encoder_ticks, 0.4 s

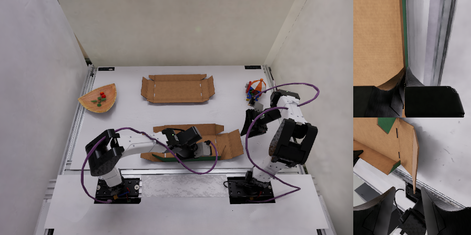R joints -20 95 70 -79 -34 -25, 223 -295 104, 1 58 -81, 3 -81 -58, 45. L joints -67 95 61 -32 9 20, 127 -17 34, 2 -42 -91, -100 -3 -1, 2. Camera -181 18 937, 51 1 -86, 0 -100 -1
1824,3125,2847,1153,1660,1766,45,1290,3130,2740,1683,2153,2281,2

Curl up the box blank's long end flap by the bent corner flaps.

1803,3150,2772,1224,1613,1722,46,1290,3130,2740,1683,2153,2281,0
